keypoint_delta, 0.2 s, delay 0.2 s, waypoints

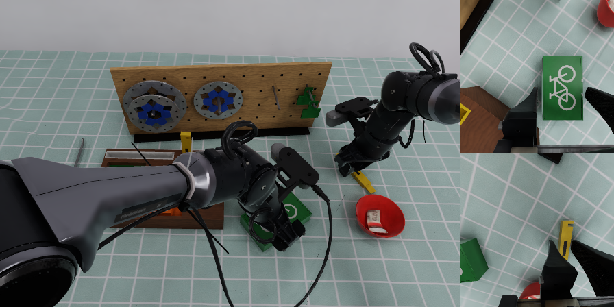R 272 534 404, -7 99 12, 89 1 45, 36. L 91 519 277, 31 92 22, 57 0 -82, 87. Camera 551, 2 78 63, 100 -3 0

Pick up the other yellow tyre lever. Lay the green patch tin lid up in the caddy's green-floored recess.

R501502504505500501493500496 L501501501497500504504500495
